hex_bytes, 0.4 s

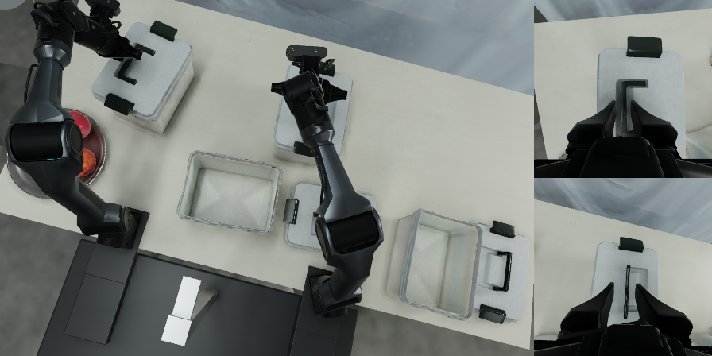R 157 760 395, 24 86 44, 97 -17 -18, 33. L -295 807 508, 23 93 29, 91 -10 -40, 23. Camera 981, 7 97 23, 100 -7 0

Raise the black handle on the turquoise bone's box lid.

75A8579527657CC82DA9E7A27FA8948107FF7F8C8B
